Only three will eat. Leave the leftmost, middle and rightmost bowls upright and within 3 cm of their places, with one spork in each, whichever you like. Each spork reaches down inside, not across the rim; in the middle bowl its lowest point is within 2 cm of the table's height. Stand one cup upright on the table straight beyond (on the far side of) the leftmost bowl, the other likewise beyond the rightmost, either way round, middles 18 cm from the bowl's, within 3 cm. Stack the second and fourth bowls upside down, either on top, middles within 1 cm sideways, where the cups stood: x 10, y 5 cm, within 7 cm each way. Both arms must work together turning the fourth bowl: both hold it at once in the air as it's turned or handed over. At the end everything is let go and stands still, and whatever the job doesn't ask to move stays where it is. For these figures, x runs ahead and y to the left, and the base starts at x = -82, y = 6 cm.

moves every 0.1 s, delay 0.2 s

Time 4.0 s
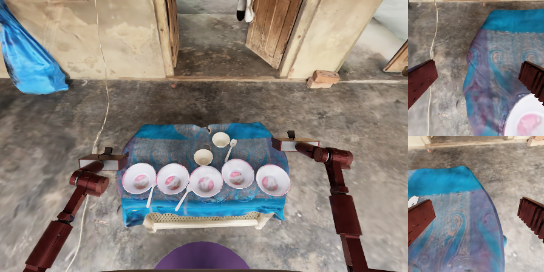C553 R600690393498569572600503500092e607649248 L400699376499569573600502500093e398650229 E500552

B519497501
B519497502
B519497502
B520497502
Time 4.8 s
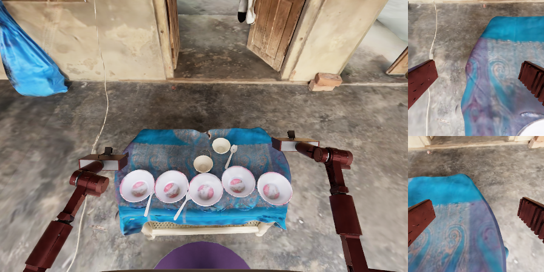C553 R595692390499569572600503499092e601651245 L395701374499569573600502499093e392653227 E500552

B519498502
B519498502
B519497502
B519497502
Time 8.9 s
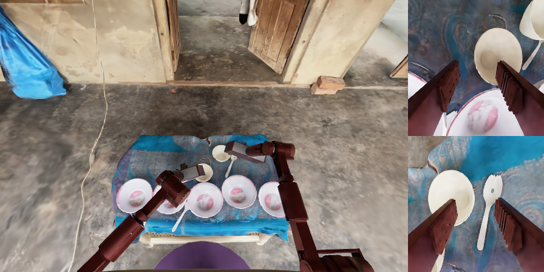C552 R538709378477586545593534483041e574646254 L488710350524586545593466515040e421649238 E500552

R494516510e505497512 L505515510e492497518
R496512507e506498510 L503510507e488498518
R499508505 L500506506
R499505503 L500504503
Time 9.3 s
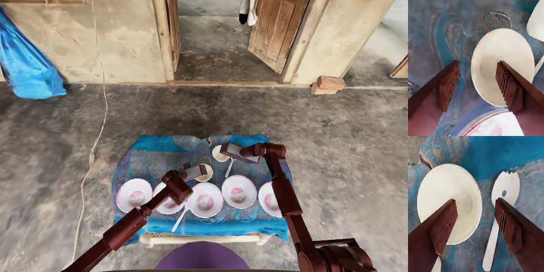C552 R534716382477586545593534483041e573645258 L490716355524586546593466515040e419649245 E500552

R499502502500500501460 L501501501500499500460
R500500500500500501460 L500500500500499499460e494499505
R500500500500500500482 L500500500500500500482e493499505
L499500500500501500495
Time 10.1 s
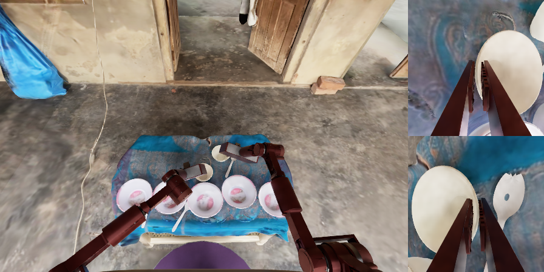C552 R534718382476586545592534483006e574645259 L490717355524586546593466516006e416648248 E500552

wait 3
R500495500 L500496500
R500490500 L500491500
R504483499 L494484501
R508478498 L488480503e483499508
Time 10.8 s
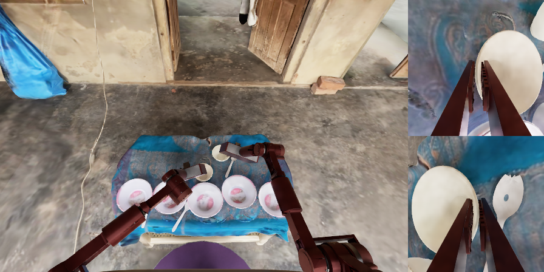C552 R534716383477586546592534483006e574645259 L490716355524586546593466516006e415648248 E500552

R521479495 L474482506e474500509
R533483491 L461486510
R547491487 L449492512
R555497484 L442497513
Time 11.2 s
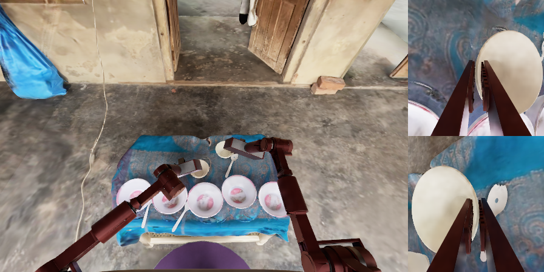C554 R539707379477586546592534483006e575647253 L477709355524586545593466515006e403649247 E500552

R559501483 L439500514
R561501483 L438501514
R557503484 L440500514
R557506484 L438500514
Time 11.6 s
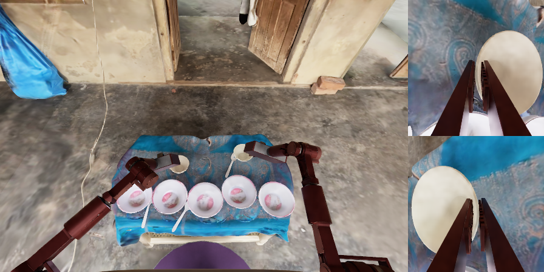C554 R563706372477586546592534483006e587650246 L452708361524586545593466515006e388648247 E500552

R545508487 L438501514e473494499
R533509490 L441503513e477494499
R519507494 L449505512
R508504498 L457507510
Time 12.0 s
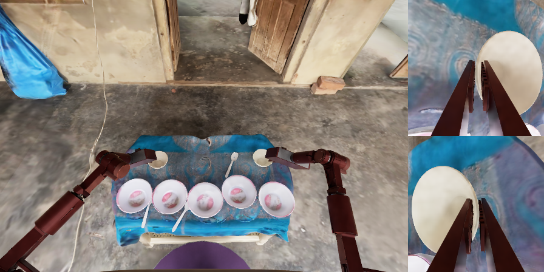C554 R582709366476586546592534483006e597651241 L427709367524586545593466515006e376646247 E500552

R503502500 L471507507
L484507504
L492504502
hold
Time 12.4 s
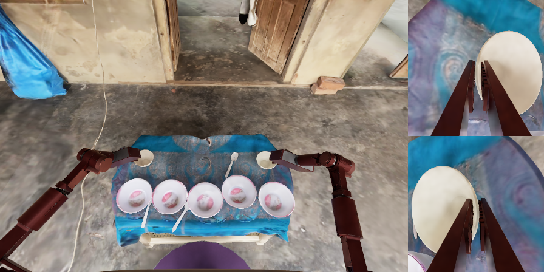C554 R585710365477586546592534483006e598651239 L413712370524586545593466515006e370644247 E500552

hold
hold
R500502500 L500502500
R500505499499500501496 L499504499501500500495
R501509498499500503496 L498508499502500501495
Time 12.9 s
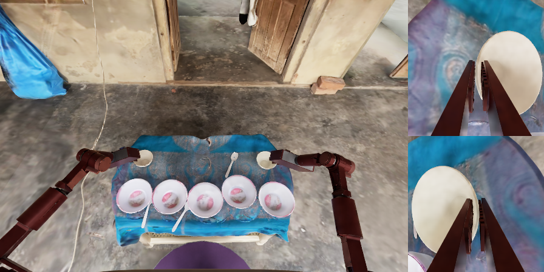C554 R585711365477586546592534483006e598651239 L412712370524586545593466515006e370644247 E500552

R502513498499500503496 L498510499503500501495
R502511498499500502496 L499509498
R501507499499500502496 L499505498
R500503500499500501524 L500502499500500501523
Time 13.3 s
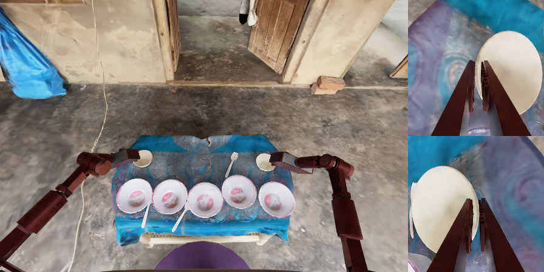C554 R585716364473586544591537483006e599651240 L411715370523584548593466514006e370644245 E500552

R500501500500500500524 L500501500501500501523
R500500500500500500509 L500500500500500500509
hold
hold
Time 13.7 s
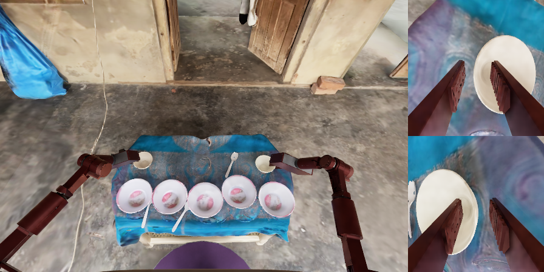C554 R585717364473586543591538482029e599651240 L411715370523584549593467514028e370644245 E500552

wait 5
R502495498 L499495498
R503490496 L498490495
R502480488500502501509 L499480487500498499509
R500472481499504501509 L500473479499497498509
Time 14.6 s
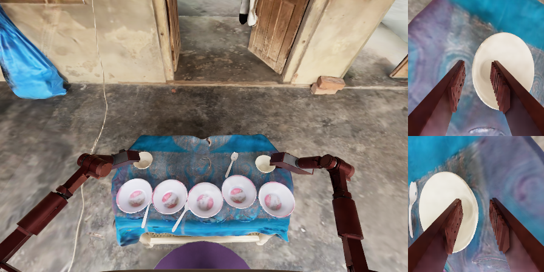C554 R586714364473586544591538483029e599651238 L412713369523584549593467514028e369644243 E500552

R489471469497508503500 L509472467496495496500
R480473461496512505500 L517473458494492494500
R470482455495514506500 L525482451493490493500
R463490451493517508500 L531490446492488492500
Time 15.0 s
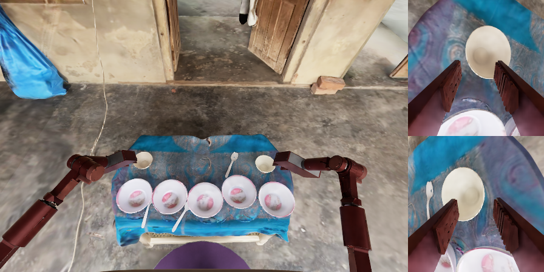C554 R582702352474586544586541470037e595652228 L414701356524585546589462524036e369645234 E500552

R461498448493518508500 L533496444492488492500
R459500447494517508500 L534500443492488491500
R460507448493517508500 L534505444492488491500e534505453
R461512450493518508500 L535510444491488491500e537502451
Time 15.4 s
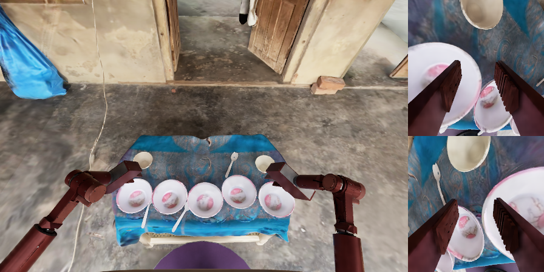C554 R566699330475587542569546444037e580650209 L428698333527587541578455544036e377648218 E500552

R467514457494515507500 L531513450492489492500
R474514466495511505500 L526515457493490493500
R483510478497507503500e500492478 L518512470495493495500
R492506488499504501500e514500488 L511508483498497498500
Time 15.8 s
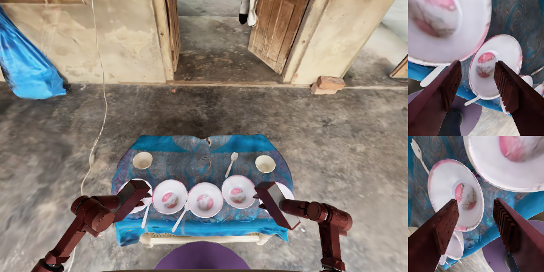C554 R553705312476589540549546426037e567645192 L441703312530588536563453562036e388648201 E500552

R498502496 L505503493
hold
hold
hold
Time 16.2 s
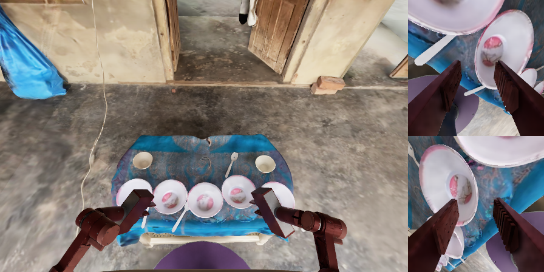C554 R550706310477588541546547425037e567643188 L443705308531588535560453564036e391647195 E500552

R499503501 L501503500
R498506502 L502506501
R497512505499499501500e511505507 L505512502500500499500
R496516507e513507509 L507516503
R497518509 L507519504
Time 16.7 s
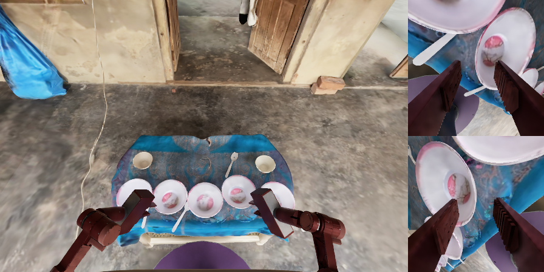C554 R549709310476589539546546424037e568644189 L444708308531588535560453565036e392647195 E500552

R495520509 L508521506
R496516507 L507517506
R497511505 L505512505501500499500
R498506504e507503505 L503507503
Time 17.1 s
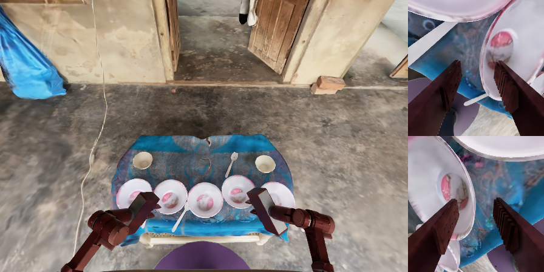C554 R548716313475589539546546424037e571646192 L448716309532588535560453565036e393648196 E500552

R498504503e508503504 L501505502
R499502501500500500463 L501502501500500500464
R500501500500500500463 L500500501500500500464
R500500501500500500485 L500499501500500500485
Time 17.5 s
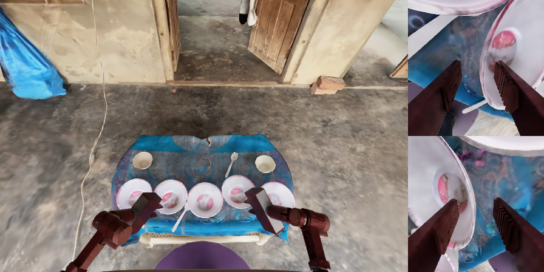C554 R547718314475589539546546424016e572647194 L449718310532588535559452565015e394648197 E500552

hold
hold
hold
hold
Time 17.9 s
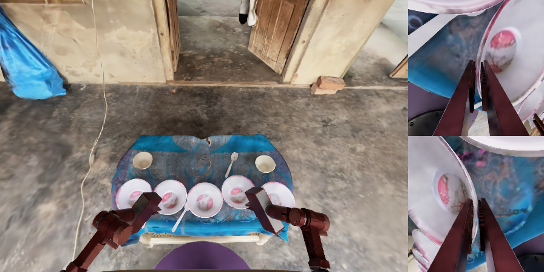C554 R547718315475589539546547424005e572647194 L449718311532588536559452564005e394648197 E500552

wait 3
L500495500
L500489500
L500477500
L500467501501501500496
L504464506505506502496
L506465510509510505496
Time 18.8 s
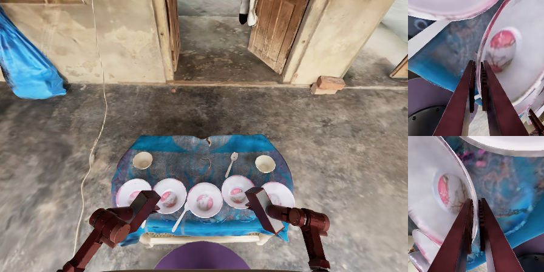C554 R547718315475589539546547424005e572647194 L449709310533588535560452564005e393648198 E500552

L510471517515515507496
L513478522519520509496
L514482524521523510496
L516482526523525510496e476499515
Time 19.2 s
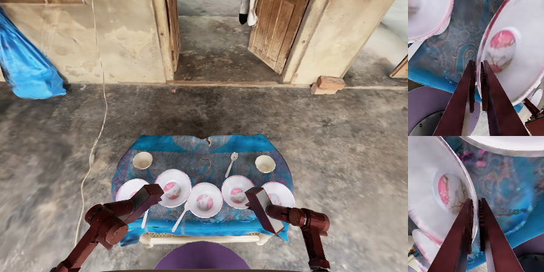C554 R547718315475588539546547424005e572647194 L454697317534582546576448538005e388648201 E500552

L515483526522524510496e476498518
L515484525522524510496
L515483526523524510496
L515483526523524511496
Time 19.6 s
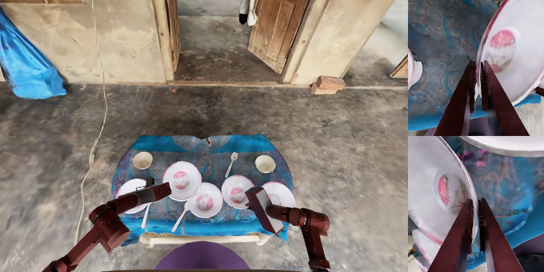C554 R547718315475588540546547424005e572647194 L461689328542569558589456488005e377647210 E500552

L515483525522524511496
L515484525522524510496
L515486527523522511496
L514489527524520513496
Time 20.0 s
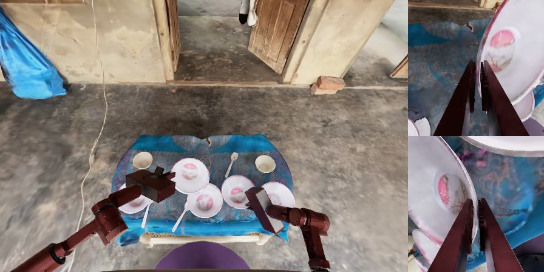C554 R547718315475588540546547424005e572647194 L469682339555556562581482444005e365644225 E500552

L514494528526516515496
L515497529527513515496
L517501528528511516496
L519501529530509516496e539517494
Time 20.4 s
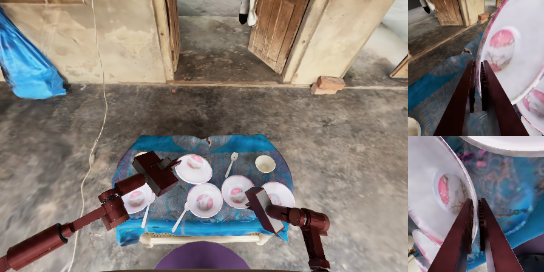C554 R547718315475588540546547424005e572647194 L475680350561544566563524426005e363642236 E500552

L519503528530508516496e548520488
L519505526529508516496
L519504526528509516496
L520503527529509516496
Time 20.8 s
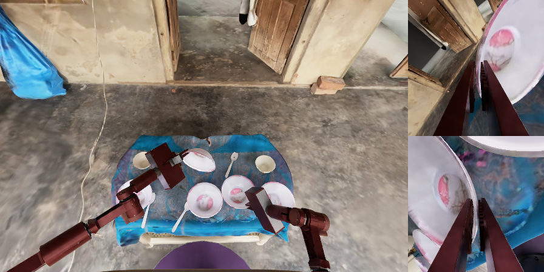C554 R547718315475588540546547424005e572647194 L482680364562526574541570441005e381648235 E500552

L519505526529508515496
L517507525528508515496
L518507520525508512496e538495528
L513509517523507511496
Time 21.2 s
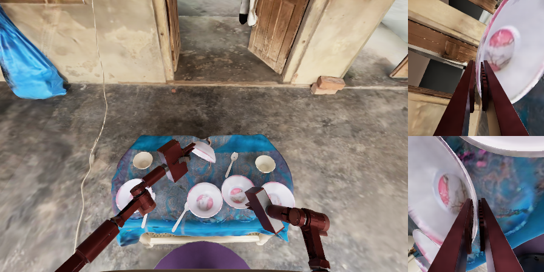C554 R547718315475588540546547424005e572647194 L490684374567510573513596475005e406651236 E500552

L508508510515504507496
L505508505508502504496
L503503502504501502496
hold
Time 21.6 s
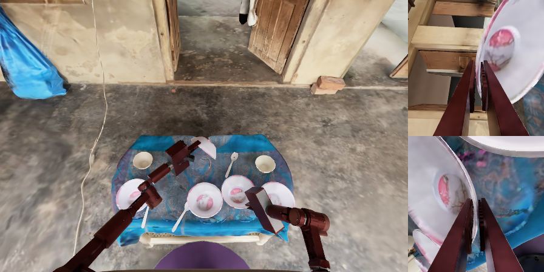C554 R547718315475588540546547424005e572647194 L493688379572501569500600499005e415650245 E500552

hold
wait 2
L499502500500500500507
L499504500500499500500
L499509500500497500500
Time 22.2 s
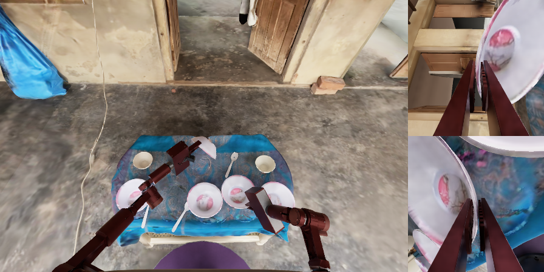C554 R547718315475588540546547424005e572647194 L493688379572501569499600500005e417649246 E500552

L498513500500497500500
L497511499500498500500
L495508498500498500500
L493509493499499501500
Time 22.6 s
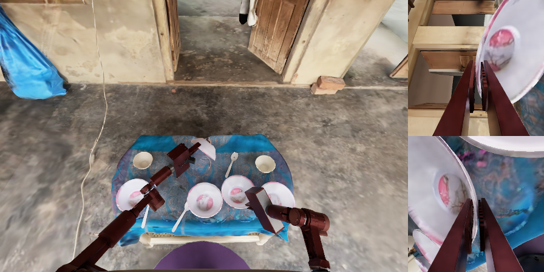C554 R547718315475588540546547424005e572647194 L492692379570501572499600500005e418649245 E500552

L490510490498500502500e486504490
L489512489497500502500e483504489
L489513488496500503500
L489514490496499505500
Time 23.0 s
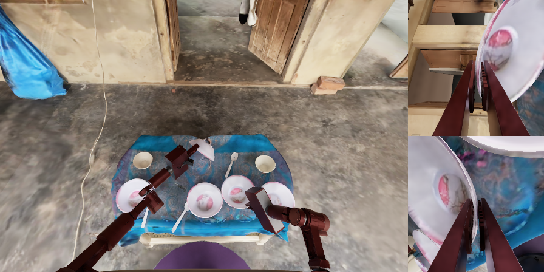C554 R547718315475588540546547424005e572647194 L490693376569501572499600499006e415650243 E500552

L490514491496500505507
L492511493496500504529
L494509495497500504529
L495505495496500504537
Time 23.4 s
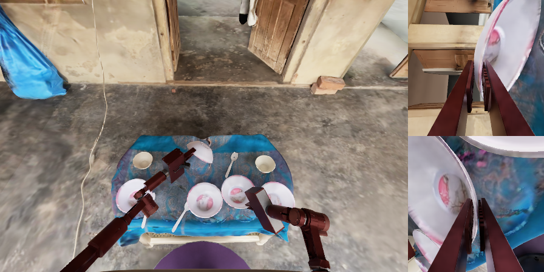C554 R547718315475588540546547424005e572647194 L485700373568512572492599491025e410651239 E500552

L495504495495500504526
L495506495494500506506
L495506495493500508500e465498504
L495508496491500510526e454494516
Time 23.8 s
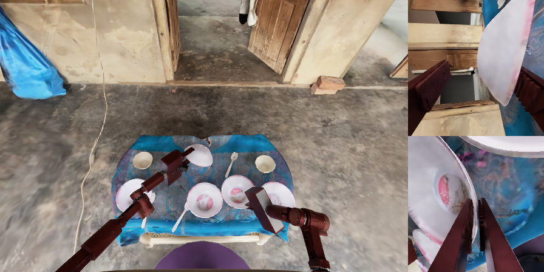C554 R547718315475588540546547424005e572647194 L484701371567521571486598484062e401651238 E500552

L496510497489500511526
L497510501489500513511
L497513502488501514500
L495512504489501513500
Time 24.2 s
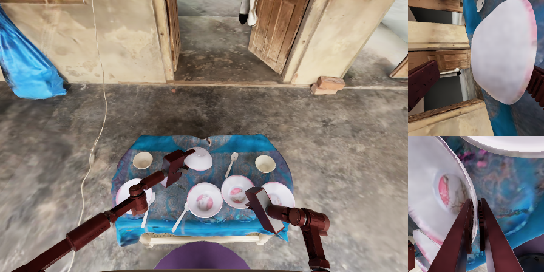C554 R547718315475588540546547424005e572647194 L484706368563543565472590467090e384644252 E500552

L492514505490500513500
L494512503491500510500
L496508502493500508500
L494501501495500505500
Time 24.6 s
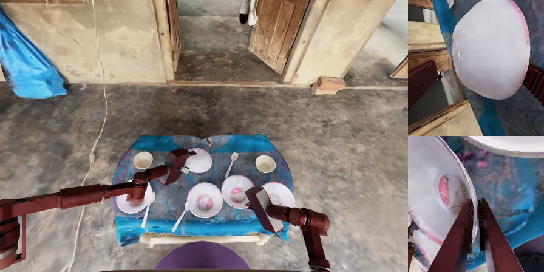C554 R547718315475588540546547424005e572647194 L483713368554563556457577454091e371625281 E500552

L494498497497500503500
L492493495
L490490492
L492492494
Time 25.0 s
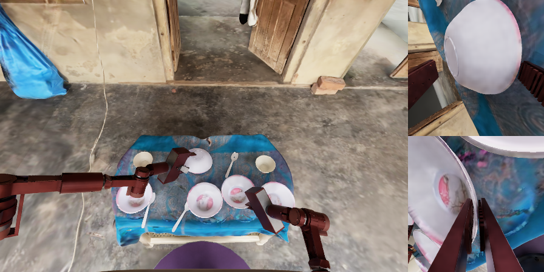C554 R547718315475588540546547424005e572647194 L481712366550569552453573450091e370617290 E500552

L495495497e494492503
L497497499e497494504
L498498501
hold
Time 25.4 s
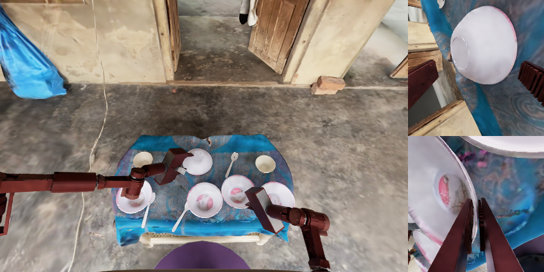C554 R547718315475588540546547424005e572647194 L478710364550569552453572449091e367614290 E500552

hold
hold
R500495499 L498496498499498498460
R500490500 L496492496498496496460
R500480500 L491482491497490490466
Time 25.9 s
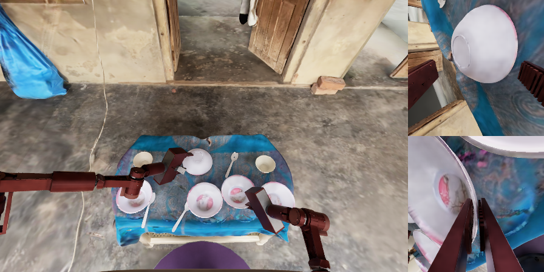C554 R547718315476589539546546424005e572647194 L478709364550569552454573449070e364615288 E500552

R500470500 L487473487496485485481
R497466504504498499497 L485467481494482482493
R494465508508497498497 L485461479493479479500
R487473515515495496497 L491459477493478477500
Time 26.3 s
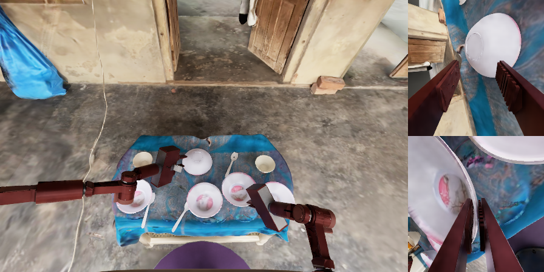C554 R547706316476588541547548426005e572646193 L473697360552561559482576438039e357620276 E500552

R483480521521493494497e514497484 L497460475493478477500
R478486525525491493497e520498484 L503460474492478477500
R477491528528490491497 L509460474493479477500
R475493529529489491497 L513466480494480478500e530533454
